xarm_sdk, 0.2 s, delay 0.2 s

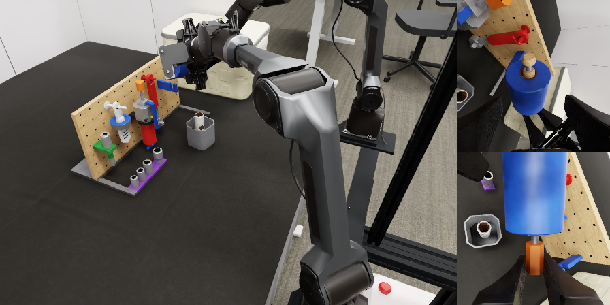R 462 -190 212, 53 29 -80, 82 -40 40, 19. L 457 -94 267, 64 -55 -53, 36 -39 85, 76. Camera 50 620 639, 29 -71 -64, -93 -38 1
right.set_servo_cartesian([462.1, -190.3, 211.9, 153.4, -26.8, 76.8])
right.set_gripper_position(165)
left.set_servo_cartesian([457.4, -94.3, 266.6, 122.1, -3.0, 47.7])
left.set_gripper_position(644)

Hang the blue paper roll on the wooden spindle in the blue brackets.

right.set_servo_cartesian([489.3, -220.3, 207.1, 153.2, -19.8, 81.8])
right.set_gripper_position(0)
left.set_servo_cartesian([451.8, -44.5, 279.6, 123.8, -8.5, 46.9])
left.set_gripper_position(648)
